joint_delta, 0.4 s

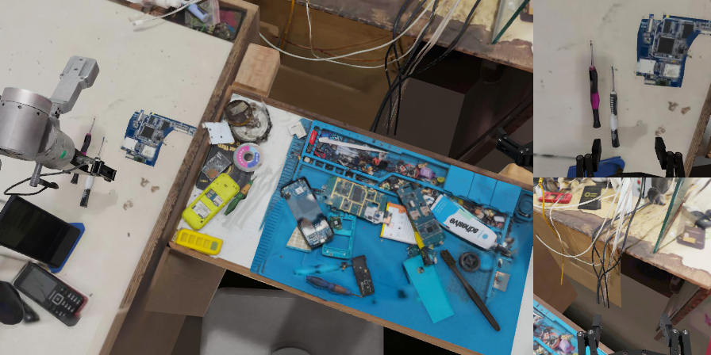R joints -4 15 23 -116 -12 55 51, 459 -336 157, 79 21 -58, 27 -96 1, 70. L joints -108 70 129 -94 -125 63 26, 382 391 84, 4 -1 -100, -16 -99 0, 66. Camera 155 71 985, 25 1 -97, 4 -100 0

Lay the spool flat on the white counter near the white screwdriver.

L488488499494476500522501
